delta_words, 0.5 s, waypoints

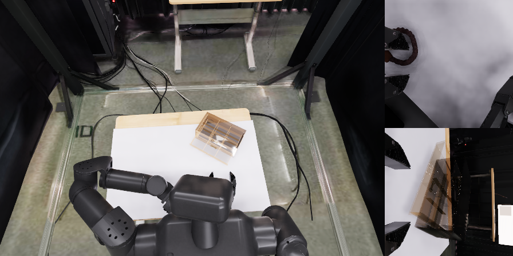R 139 1125 337, -1 27 96, 100 0 1, 53. L -44 1151 182, 10 99 9, 77 -1 -64, 7. Camera 1206, 0 89 46, 100 0 0

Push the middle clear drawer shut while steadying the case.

R left 4 down 1 away 3 cw 2 close 1 L right 42 up 67 away 129 tipaway 5 cw 10 tipright 4 close 7
